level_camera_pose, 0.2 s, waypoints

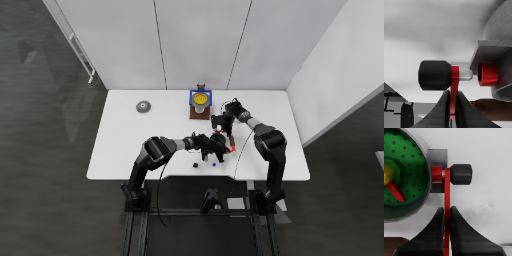R 184 975 512, -7 100 -1, -7 1 100, 5. L 194 976 383, 71 70 6, -9 1 100, 5. Camera 1043, 1 88 47, 100 -1 0
R546744378493600499493501600005 L548744346571570506491501600005

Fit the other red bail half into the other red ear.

R546744378494600499492500600000 L548744348571570505492501600000
